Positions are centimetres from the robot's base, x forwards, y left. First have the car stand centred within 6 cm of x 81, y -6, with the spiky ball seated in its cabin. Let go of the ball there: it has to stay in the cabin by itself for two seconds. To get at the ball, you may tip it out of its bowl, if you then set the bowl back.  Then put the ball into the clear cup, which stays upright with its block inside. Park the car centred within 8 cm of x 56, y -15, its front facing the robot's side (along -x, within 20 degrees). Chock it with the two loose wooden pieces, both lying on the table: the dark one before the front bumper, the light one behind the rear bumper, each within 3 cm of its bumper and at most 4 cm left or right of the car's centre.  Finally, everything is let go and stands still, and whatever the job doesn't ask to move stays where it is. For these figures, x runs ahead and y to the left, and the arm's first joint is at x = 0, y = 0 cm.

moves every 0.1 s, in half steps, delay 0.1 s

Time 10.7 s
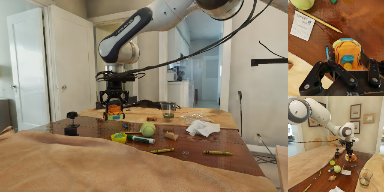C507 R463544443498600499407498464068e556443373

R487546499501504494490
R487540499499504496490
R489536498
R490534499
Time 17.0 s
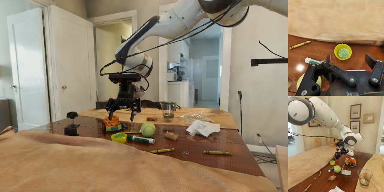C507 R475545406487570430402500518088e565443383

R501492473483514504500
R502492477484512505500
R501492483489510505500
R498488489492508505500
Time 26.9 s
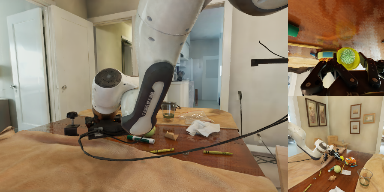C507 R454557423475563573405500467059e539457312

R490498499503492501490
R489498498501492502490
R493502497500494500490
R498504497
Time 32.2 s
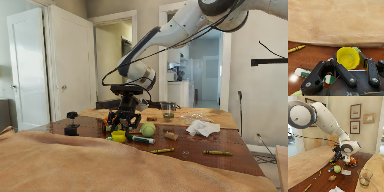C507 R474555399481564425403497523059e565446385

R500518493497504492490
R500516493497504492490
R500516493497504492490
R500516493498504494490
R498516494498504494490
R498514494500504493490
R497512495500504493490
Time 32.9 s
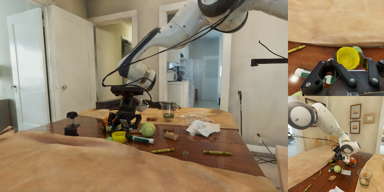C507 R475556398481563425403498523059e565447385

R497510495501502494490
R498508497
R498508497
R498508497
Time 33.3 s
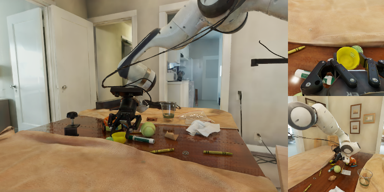C507 R475557398481563425403499524059e565447385

R496506498
R496504501
R499500506
R504500509
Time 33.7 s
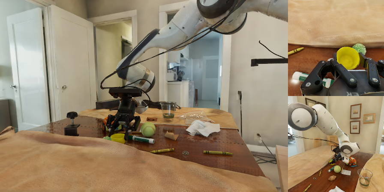C507 R474558396481563425403500524059e565448385

R507500510
R509500511
R509500511
R508500509
R509500506
R508500505
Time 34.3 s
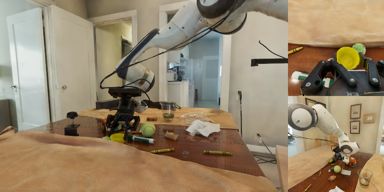C507 R473558397481564425403500524059e564448385

R507500503
R506500501
R506500501
R504500499
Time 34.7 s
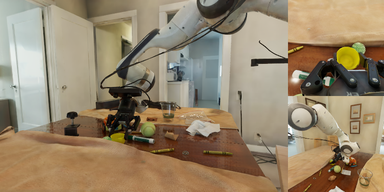C507 R474558398481564425403500524059e565448385

R504500499
R504498499499500498530
R504500499499500498530
R503498498499500498530
R498494494497500502521
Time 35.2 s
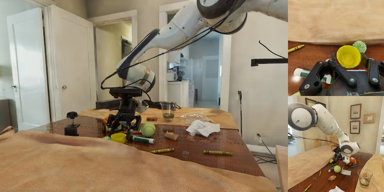C507 R475558399482565426403501524072e565448385

R492492488497500502512
R492492488
R492492488
R493492490
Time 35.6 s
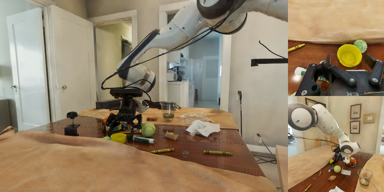C507 R475559399482565426403501524088e565448385

R495492492
R497494495
R499494496
R502496499
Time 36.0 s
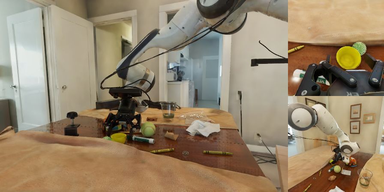C507 R474558398482564426403500524088e565448385

R502496499
R505472508
R507448517
R504434524513498498500
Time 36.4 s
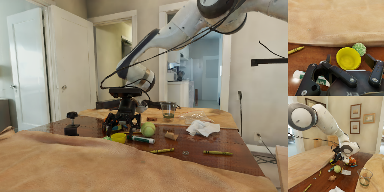C507 R474557397482564425403500524088e565447385

R500430529526498495500
R492448532538496492474
R485470531549492487474
R476494533556492487477
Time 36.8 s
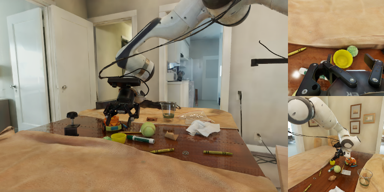C507 R472547401483570431403498523080e565441382

R470508534559492488487
R467514538559492488500
R469514544559492488500
R470512549559492488500
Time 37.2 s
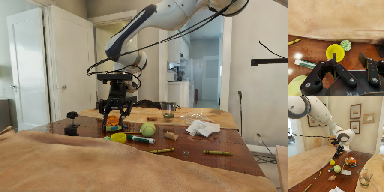C507 R467547405490586451402499518061e562436374

R470508549556494490500
R477504539543496493500
R478502536539496494500
R481502536536496496500
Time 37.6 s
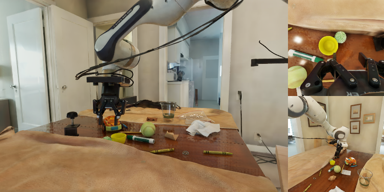C507 R462548409496596471401500515061e557435368

R481500536534494497500
R480500532531494496500
R481498529529496497500
R480496528529496497500
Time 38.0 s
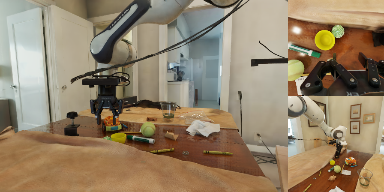C507 R460549412499599485401501513061e555435364

R478496529529496497500
R480496525527496497500
R484498520521496499500
R487498516514496500500
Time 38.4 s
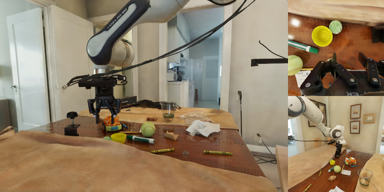C507 R459548414501600494401501512061e554435361

R489500517510496501500
R490500518508498502500
R489500517508498502500
R489500512508498502500
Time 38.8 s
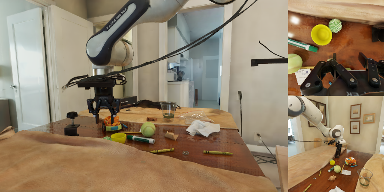C507 R458548415501600497401501512061e553435361

R492502505
R494504502
R496504501
R498504501
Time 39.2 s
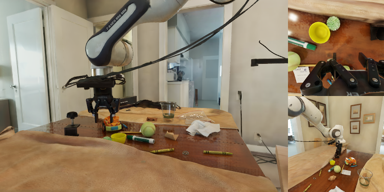C507 R457548415500600500401500511061e553435360

hold
hold
hold
hold
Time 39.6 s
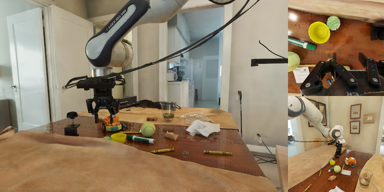C507 R457548416500600500401500511061e553435360

hold
R501500490500510500500
R506500480500518500500
R510502465500530500500
R516502451498538501500
R524502441497544499500
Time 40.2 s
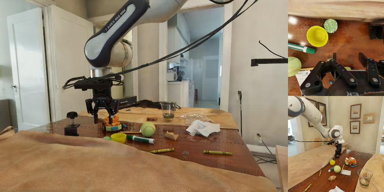C507 R457549414500600501402500521061e553435359

R529496435496546501500
R534490435496548501500
R535488437497548502500
R534488449495536503500
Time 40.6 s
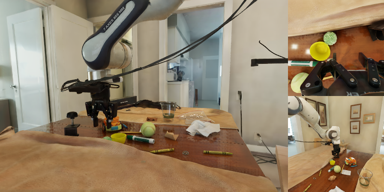C507 R457550407501600502409500542061e552433355

R533488452494532502500
R532490458494528502500
R529490460494526502500
R527490461495524503500
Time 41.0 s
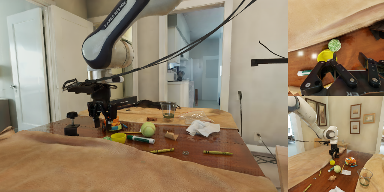C507 R459550402501600502417500556061e553430351

R525490462495522503500
R525490462495520503500
R525490465496520501500
R523490466496518501500
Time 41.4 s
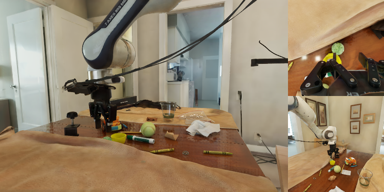C507 R460551399501600502424499564061e554428349

R520490472494514502500
R518490476495508503500
R518490481495506503500
R518490484495504503500
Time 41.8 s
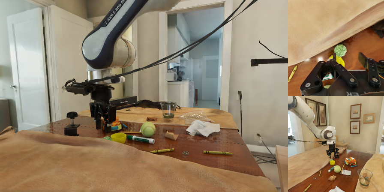C507 R461551397501600502427499569061e554427348

R518490484494502502500
R515490483494502502500
R515490486
R510492489
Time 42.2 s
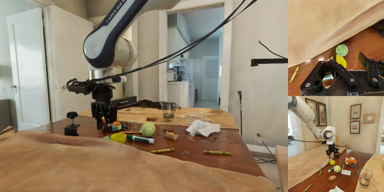C507 R462550396500600500429500570061e555426348

R506496494
hold
hold
R498502504
